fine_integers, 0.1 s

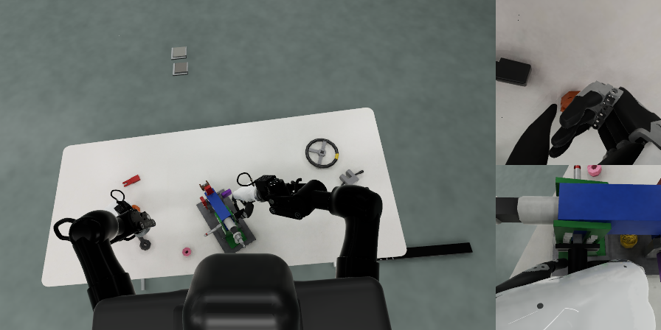R 350 -5 104, -50 41 -77, 84 46 -30, 21, tips -36 124 220, -31 162 204, -40 120 159, -60 125 150, -80 130 142. L 418 394 14, 26 -19 -95, 60 80 1, 62, tips 36 105 226, 28 182 206, 41 123 159, 61 128 151, 82 135 145. Camera 22 -29 1224, 41 -1 -91, -6 -100 -2
34981,-496,10351,-13564,-20381,-884,2053,-3629,12409,22023,-3086,16171,20427,-3956,11995,15864,-6004,12503,15002,-8015,12988,14216,41825,39425,1392,8958,26866,-1380,6192,3563,10540,22638,2809,18228,20562,4096,12272,15919,6133,12783,15105,8172,13455,14457

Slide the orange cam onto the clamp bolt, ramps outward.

34988,-514,10333,-13570,-20380,-886,0,-3632,12366,22037,-3087,16160,20426,-3951,11994,15852,-6004,12503,15002,-8010,12985,14204,41854,39167,1025,9076,26904,-1461,4112,3593,11191,22544,3004,17501,20702,4095,12272,15919,6133,12783,15105,8172,13455,14456
